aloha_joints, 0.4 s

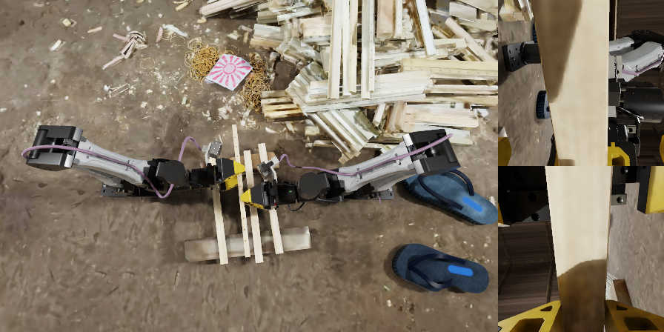R joints 103 78 30 44 6 91, -75 5 221, -12 99 -7, -1 -7 -100, 23. L joints -97 72 23 48 -15 -90, -4 20 219, 14 -99 -3, 0 -3 100, 92. Camera -221 -3 1031, 28 0 -96, 1 -100 0
[-1.697, 1.256, 0.393, 0.837, -0.264, -1.574, 0.98, 1.797, 1.366, 0.524, 0.768, 0.105, 1.596, 0.24]

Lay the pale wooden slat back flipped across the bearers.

[-1.689, 1.266, 0.397, 0.849, -0.255, -1.572, 0.98, 1.804, 1.387, 0.512, 0.855, 0.097, 1.572, 0.12]
